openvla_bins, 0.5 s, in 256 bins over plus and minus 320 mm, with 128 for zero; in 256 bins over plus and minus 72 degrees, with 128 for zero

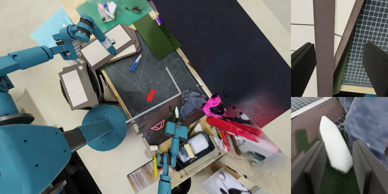R 236 150 824, 25 -72 64, 96 29 -5, 27. L -239 -333 798, 8 5 100, 64 76 -9, 47. Camera 878, 0 -11 -99

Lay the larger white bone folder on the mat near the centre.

123 123 124 128 128 129 22 128 128 128 128 128 128 166
